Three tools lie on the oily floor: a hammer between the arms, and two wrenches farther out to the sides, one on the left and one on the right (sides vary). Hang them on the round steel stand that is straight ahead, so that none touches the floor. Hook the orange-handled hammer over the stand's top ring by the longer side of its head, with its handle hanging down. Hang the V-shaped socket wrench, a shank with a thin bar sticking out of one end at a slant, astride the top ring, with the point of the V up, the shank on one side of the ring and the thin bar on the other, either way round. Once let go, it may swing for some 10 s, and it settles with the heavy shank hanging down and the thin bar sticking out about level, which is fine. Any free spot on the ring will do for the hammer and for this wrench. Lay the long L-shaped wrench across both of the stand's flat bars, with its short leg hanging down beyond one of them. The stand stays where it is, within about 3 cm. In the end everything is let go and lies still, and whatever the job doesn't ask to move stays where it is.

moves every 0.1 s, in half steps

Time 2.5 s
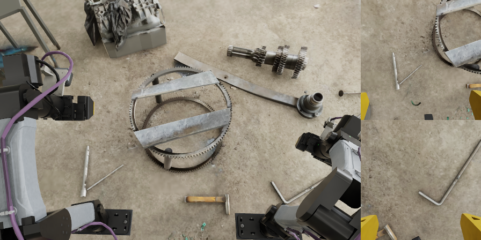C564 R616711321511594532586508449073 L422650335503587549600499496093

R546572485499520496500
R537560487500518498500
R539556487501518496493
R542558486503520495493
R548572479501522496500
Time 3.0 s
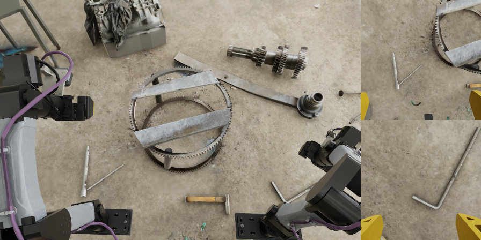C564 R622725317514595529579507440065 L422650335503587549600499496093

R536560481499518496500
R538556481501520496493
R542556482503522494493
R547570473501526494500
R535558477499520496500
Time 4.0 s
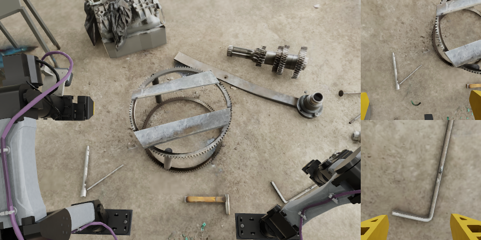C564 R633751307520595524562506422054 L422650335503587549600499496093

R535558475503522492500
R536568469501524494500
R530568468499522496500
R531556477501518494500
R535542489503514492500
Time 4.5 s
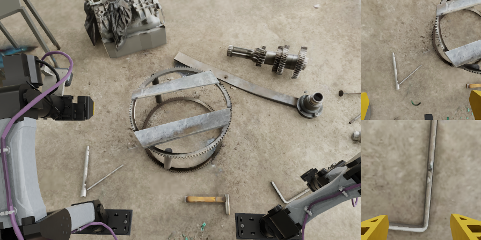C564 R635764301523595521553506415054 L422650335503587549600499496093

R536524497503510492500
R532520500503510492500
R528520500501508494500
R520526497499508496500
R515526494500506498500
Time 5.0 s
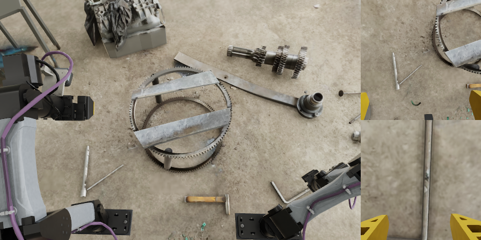C564 R638769301526594521550506414054 L422650335503587549600499496093

R515524492500506498500
R517522494500506498500
R518522496500506498500
R514520496
R512514496
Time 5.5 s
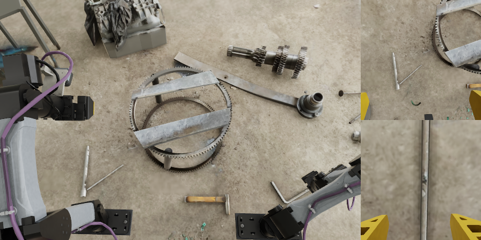C564 R639772301527594521549506413054 L422650335503587549600499496093

R509510495
R510506497
R509506495
R507508495
R507508495
R507508495
R507508495
R505508495
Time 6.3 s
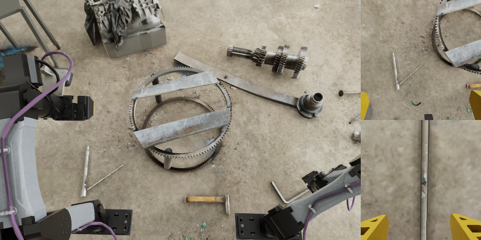C564 R640772301527594521549506413054 L422650335503587549600499496093

R505506495
R501504496
R501502496
R501502496
R501502496
R501502496
R501502496
R501502496
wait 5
R513526508
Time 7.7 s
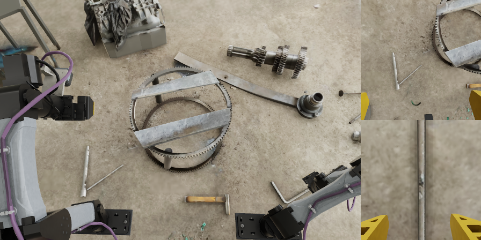C564 R641773300528594520548505412054 L422650335503587549600499496093

R528550514500502500500
R526548515
R524552513
R524550511
R526554513
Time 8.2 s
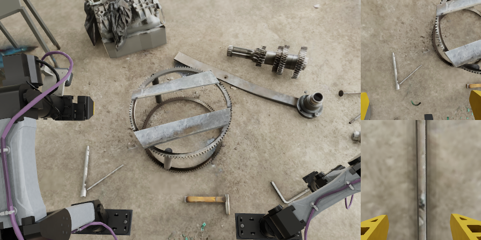C564 R646785303527594520547505412054 L422650335503587549600499496093

R517548508
R513538506
R511524507
R511520507
R509516505
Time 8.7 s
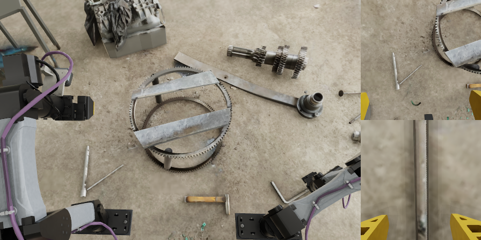C564 R649792304527594520547505412054 L422650335503587549600499496093

R506514503
R502514502
R502514502
R504514501500500498491
R504512501500500498491
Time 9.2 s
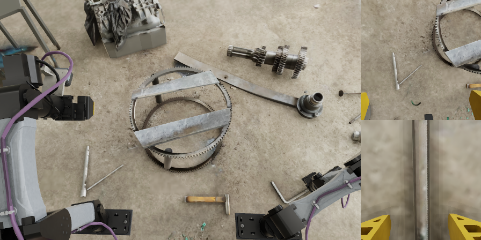C564 R650795305528594520547505412048 L422650335503587549600499496093

R502510502500500500484
R500508502500500500488
R500506502500500500485
R498506498500500500490
R496506499500500500487
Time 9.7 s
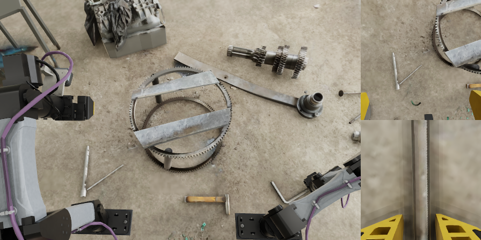C564 R651796305529594520547505412023 L422650335503587549600499496093

R494506497498500500492
R494506497498500502479
R494508497498500502481
R494508497498500502482
R494508497498500502482
R494506497
R494506497
R494506497
R492508497
R494508497
R494506497
R498490502500500500490 L488526504
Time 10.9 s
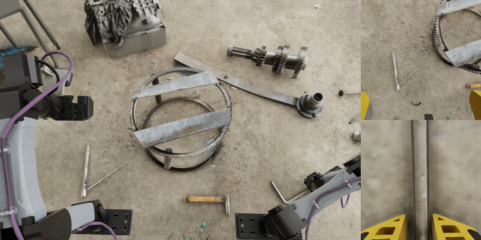C564 R651796305529594520546505412019 L422650335503587549600499496093

R503472508500500498490 L477554509498498500500
R507464509 L471562512
R502444518499496496490 L470556514
R499424524499494494490 L469550521512502500500
R501404536499492492490 L467558521512504498500
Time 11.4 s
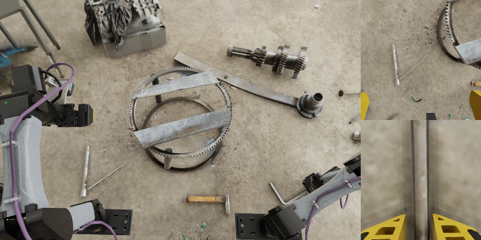C564 R647794304527595517547503412019 L416666336502591542600498500093

R519406548503492490490 L476536519514504500500
R518402560504488485490 L477536521514504500500
R506402560500488488490 L475542524514506500500
R484404557495484491490 L468560519512504500500
R484420547495486493490 L476544517512504500500
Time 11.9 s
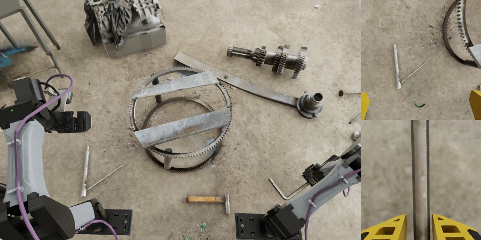C564 R645783311528594517554499416019 L410679337502591542600497501093

R480422545495486493490 L476546519512504500500
R476422544493486491490 L473550522514504500500
R468416547491484491490 L466568519510504499500
R478424545495486491490 L474554518508504499500
R478424547495486491490 L476554519510504499500
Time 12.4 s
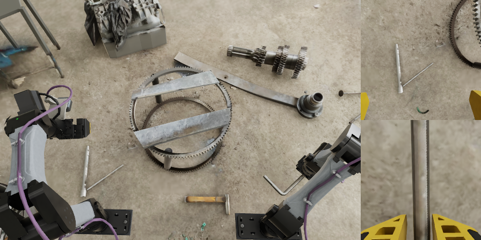C564 R637776319528595514563493422019 L404691337502590543600497502093

R474424544494486489490 L476558517512504500500
R464420543490484489490 L471574512510504499500
R469428537492486489490 L478558513508504499500
R469426541494486489490 L478556515510504501500
R469424537494486489490 L476558515512504500500
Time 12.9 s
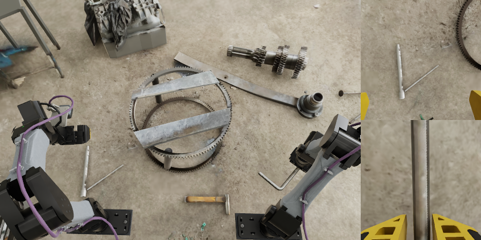C564 R630770325530595512570487430019 L400704337502590545600497502093

R463418539492484487490 L473576508510504501500
R470426534494486489490 L479560507508504499500
R467424537494486489490 L479558509510504501493
R465422535494486489490 L475558511512504502493
R459416538492484487490 L472572504512502500500
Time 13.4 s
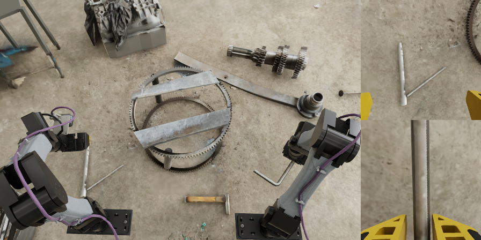C564 R621763332532594510576481438019 L395719336502589545600496503087

R452408549494480487490 L474578500510502501500
R451402553496480486490 L472572502512504502500
R459404550496482486490 L475560508515504504500
R460402550498484484490 L475554508515504504492
R458400548498484484490 L475552506514504502492
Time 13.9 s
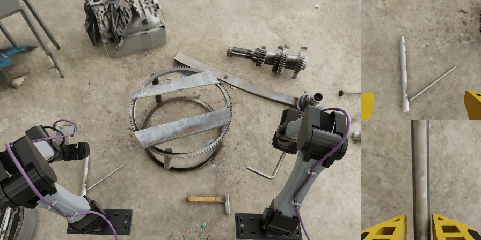C564 R610754340534593510583475450019 L391734333501589546600496505081

R457402542498484484490 L477548505512504502500
R453400539498484486490 L480548501512504502500
R449396539500482484490 L484546498512504502500
R452398535500484484490 L486542498512504502500
R448396533500482484490 L488540498510504503492
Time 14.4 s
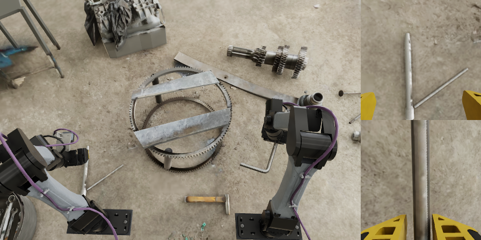C564 R598744347537592512588470462019 L387745331500588548600497506077

R446396532500480484490 L488536498510504503492
R449398527500482484490 L490534497510504501500
R445396526500480484490 L491534495510502501500
R443396526502478484490 L493534495510502501500
R447396524502480484490 L495530497508504499500
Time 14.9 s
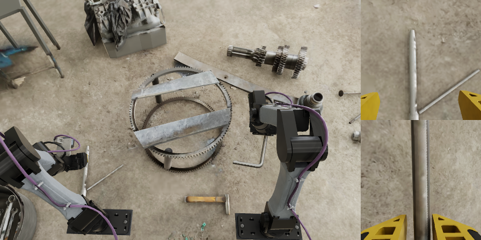C564 R584736352539591515590465476019 L384752329498586550600498507072

R443396524503478481490 L495528497508504499492
R441394526503478481490 L495526497508504501492
R447396526503478481490 L496524499508502501500
R445394528505478481490 L498524498508502501500
R446394530505478481490 L498524498508502499500
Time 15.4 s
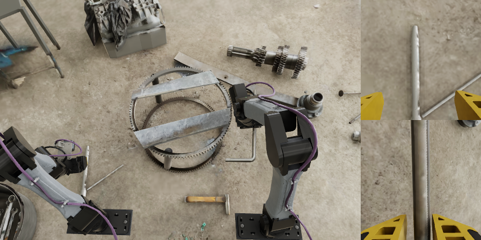C564 R571728357541589520591460489019 L383758328497586552600499508064

R449396527505478481490 L499522496508504499500
R446398530505478481490 L499520496508504499493
R446404530505478481490 L500520500508504499493
R449412525503478481490 L500518500506504499500
R447420526503478479490 L500518502506504499500
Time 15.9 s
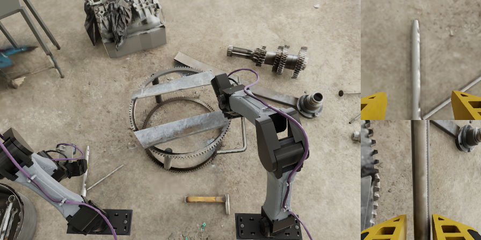C564 R557716365541586531590457498019 L382762326497585552600499508058

R447428524499476478490 L498516502508502499500
R451436523497478478490 L497514505508502499500
R449434523499476478490 L497516505508502499500
R445428524501476478490 L495514507508504501500
R448428521503476477490 L495514507508504501500
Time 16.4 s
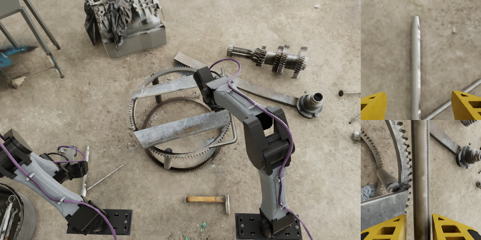C564 R543711372541584537588454508019 L382766325496585553600499508058

R442426522503476479490 L497514506506502501500
R442426520505476477490 L497516506506502499500
R446428518505476477490 L497516506506502499500
R441428514505476477490 L497518506506502499500
R439426512505476477490 L497518506506502499500
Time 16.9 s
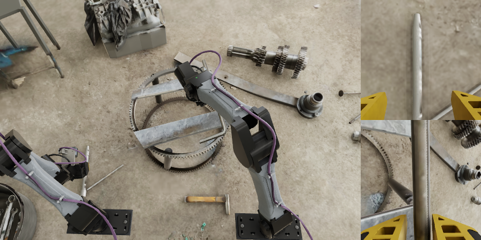C564 R528705377538581544585450518019 L382769325496585553600500508058

R443426514507478479490 L499516504506502499500
R439430511509476479490 L499516506506502499500
R436434505509476477490 L499516506506502499500
R432436505509474477490 L499518508506502499500
R444468504509478479490 L499518510506502499500
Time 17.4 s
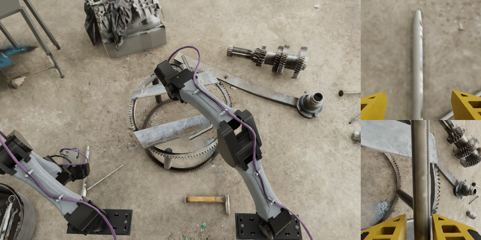C564 R512702380535578552580446527019 L381773326495584554600500508058

R460498502509482481490 L502520512506502499500
R484498500508488483490 L502516512506502497500
R497516506510492484490 L503510510506502497500
R504526512510496486490 L503504508506502497500
R504532514511496488490 L505502507506502497500
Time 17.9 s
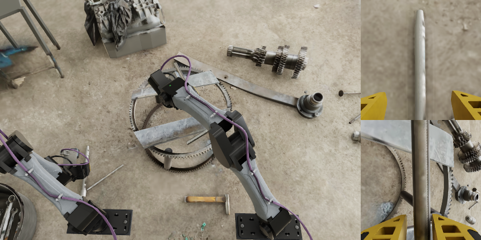C564 R508712379535578552576444532019 L381775326494584554600501508058

R500532516512496488490 L507502505504502497500
R502524516513496490490 L509502505503502495500
R502512516513496490490 L509504505503502495500
R502498518513496490490 L509504505
R500490516513496490490 L509504505
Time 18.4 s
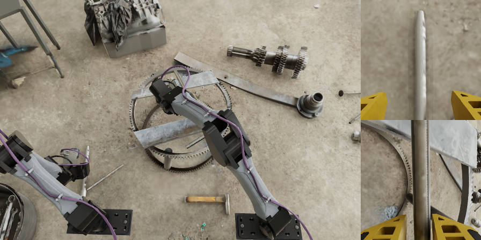C564 R507724380535578552576444532019 L381774327494584555600502508058

R502486514513496490490 L506504503
R504488512511496488490 L506504503
R505490507509496489490 L508504503
R505490505507496489490 L509504505503502495500
R506490503505496491490 L509504505503502495500
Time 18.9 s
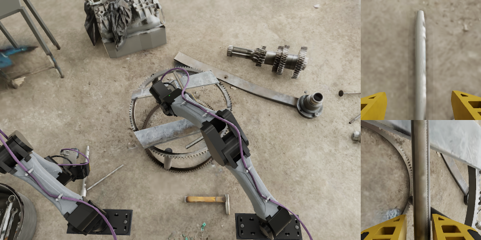C564 R507727380535577553576444532019 L381774327494584555600502508058

R506490503505496491490 L509504505
R504496501503496492490 L509504505
R502500498503496494490 L508504503
R502506498501498494490 L506502503
R501512496 L505500503
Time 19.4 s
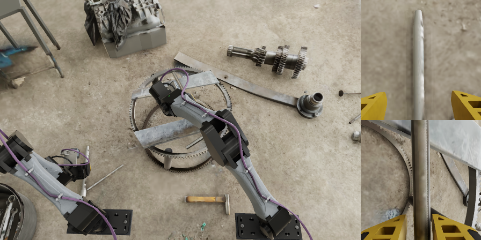C564 R507727380535577553575443534019 L381775327495583555600501508058

R501510496 L503500504
R503510495 L503500504
R504510497
R504510497
R503510495
R503510495
R503510495
R504510497
R504510497
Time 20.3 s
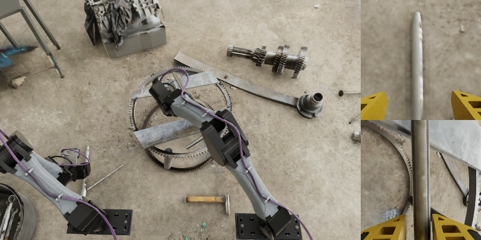C564 R507727380535577553575443534019 L381775327496583556600500508058

R504510497
R504510497
R504510497
R506510497
R506510497
R506510497
R504510497
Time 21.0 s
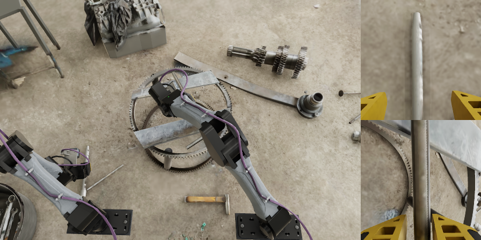C564 R506727380535576554574442534019 L381775327496583556600499508058

R504510497
R504510497
R503510495
R502500498498500498514 L496524517
R502490500 L493548533
R502490500 L493546533
R500478500500500500510 L495548537
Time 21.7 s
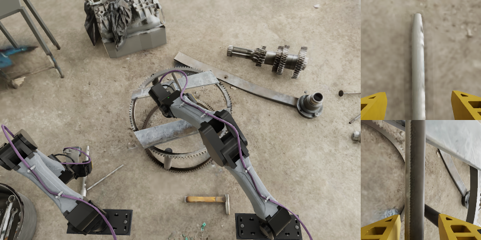C564 R506729380536576554573441534034 L380782331497583556600498507058

R498468502502500502509 L491552540
R498466502502500502505 L489546534
R498466502502500502522 L493540525
R498466502502500502522 L496534517
R493456495502500502510 L494534515497496505500
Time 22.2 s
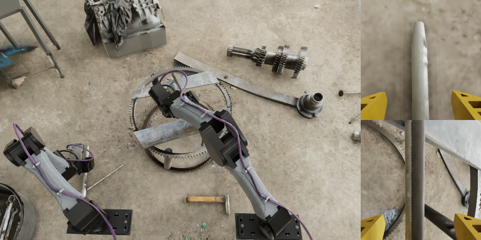C564 R506729380536576554573441534061 L379790338498582558600498507058

R488446488 L496532513497498505500
R483434478 L497524508497498505500
R478420471 L495518507497498505500
R469402466 L493514505497498505487
R465388466505500505500 L494512503497498505487
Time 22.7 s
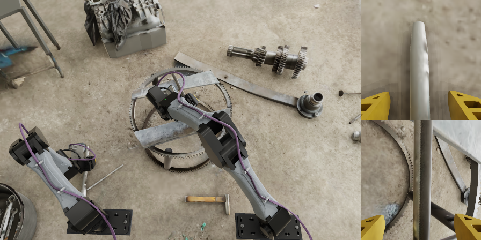C564 R505727376537577552572441535061 L379794340498582558600498507048

R470384474507500505500 L496510501495498505494
R479388479507502505500 L498508498494498503489
R487400482505502505500 L498506498494498503489
R491410481505502503500 L497508496494498503494
R492416483505500503500 L499508494494498503500
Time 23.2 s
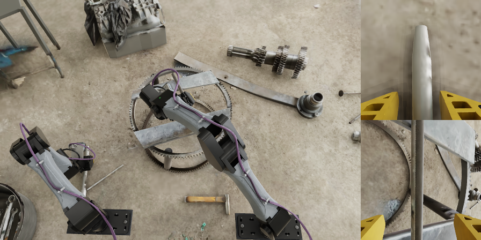C564 R501720373537576552573441535061 L379795341497581558600498507035

R490416483505500505500 L501510494494498503500
R488414486507500505500 L501508494494498503500
R486410488507500507500 L499508494494500503500
R486412490507500507500 L497506494494500503500
R491418491507500507500 L499508494494500503490
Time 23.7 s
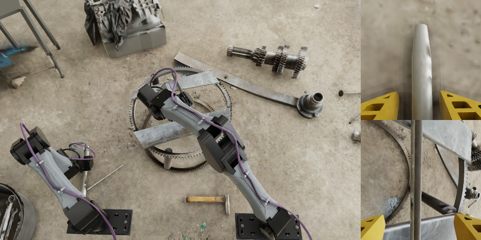C564 R500717372538577552573441535061 L379795341497582558600498508032

R493426491507500505500 L499508494494500503490
R495428493507500505500 L501508492494500503487
R495432493507500505500 L501508492494500503492
R493432493507500505500 L499510492494498503479
R493432493507500507500 L499510492494500503481
